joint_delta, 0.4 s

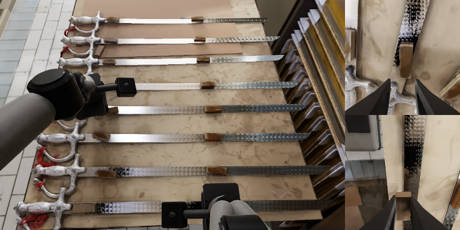R joints -32 51 -70 -125 -28 62 -56, 337 -125 43, 6 0 -100, 100 2 6, 17. L joints -46 10 -48 -48 -24 34 -54, 592 159 44, 18 1 -98, -96 -23 -18, 30. Camera 313 -33 552, 45 0 -89, 0 -100 0

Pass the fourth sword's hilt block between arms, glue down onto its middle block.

R518486507528493482514494 L521455554570444454514501
